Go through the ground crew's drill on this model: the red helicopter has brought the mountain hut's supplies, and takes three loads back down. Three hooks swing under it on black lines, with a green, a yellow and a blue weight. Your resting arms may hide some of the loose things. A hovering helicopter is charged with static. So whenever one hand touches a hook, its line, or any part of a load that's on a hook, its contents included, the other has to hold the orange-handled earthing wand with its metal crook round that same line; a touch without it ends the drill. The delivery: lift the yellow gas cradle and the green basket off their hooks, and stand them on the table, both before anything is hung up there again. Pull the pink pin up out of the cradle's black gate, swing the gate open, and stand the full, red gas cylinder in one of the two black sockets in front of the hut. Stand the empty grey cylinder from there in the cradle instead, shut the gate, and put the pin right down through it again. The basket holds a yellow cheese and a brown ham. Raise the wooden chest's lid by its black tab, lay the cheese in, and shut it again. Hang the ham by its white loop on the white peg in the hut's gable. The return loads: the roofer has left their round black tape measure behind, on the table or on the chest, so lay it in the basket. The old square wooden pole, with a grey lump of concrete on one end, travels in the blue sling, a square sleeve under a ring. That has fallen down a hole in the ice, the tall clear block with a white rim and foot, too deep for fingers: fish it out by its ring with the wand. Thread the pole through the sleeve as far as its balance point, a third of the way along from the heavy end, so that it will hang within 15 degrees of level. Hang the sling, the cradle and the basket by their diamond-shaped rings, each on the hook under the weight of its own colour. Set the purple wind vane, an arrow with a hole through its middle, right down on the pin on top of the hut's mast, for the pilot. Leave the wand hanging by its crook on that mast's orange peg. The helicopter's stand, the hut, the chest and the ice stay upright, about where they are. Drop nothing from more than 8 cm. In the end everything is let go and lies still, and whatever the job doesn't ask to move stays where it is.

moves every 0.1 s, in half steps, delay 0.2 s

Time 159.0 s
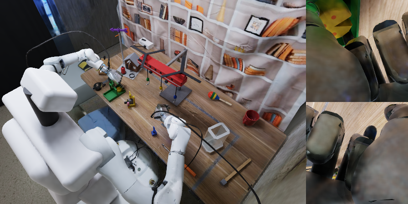C553 R518752415545567559573510432022e509701282 L433791500508600495598492481044e350702466

L498500502502500500487
L498486500
L498470500
L503464506
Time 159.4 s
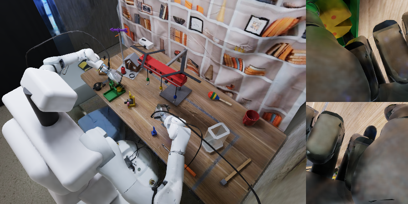C553 R518752415545567559573510432022e509701282 L432791500507600495598492481044e350701466

L505468509
L516470516
L523472523
L519482518
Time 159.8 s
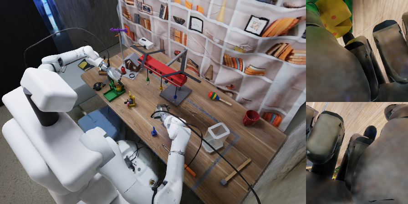C553 R518752415545567559573510432022e509701282 L433785502507600495598493480044e350699467

L507492507
hold
hold
hold
